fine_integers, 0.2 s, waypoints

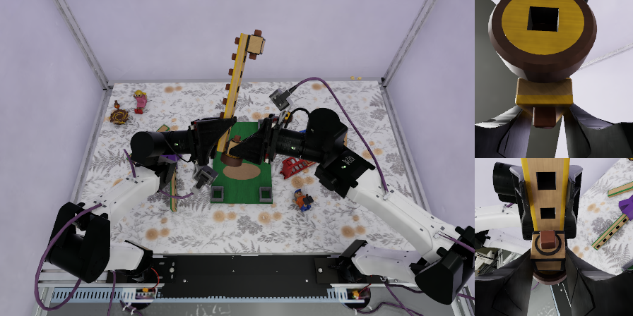R 206 21 358, 29 95 -5, 70 -25 -67, 31. L 245 36 393, -9 -97 22, 71 -22 -67, 31. Camera -169 11 944, 51 1 -86, 1 -100 -1
20551,2077,35756,-16300,-4541,-8691,3124,24493,3614,39261,7270,15127,-19662,3118

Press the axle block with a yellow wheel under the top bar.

21020,2557,35752,-16290,-4778,-8466,0,23754,2916,38964,7694,15256,-19864,0
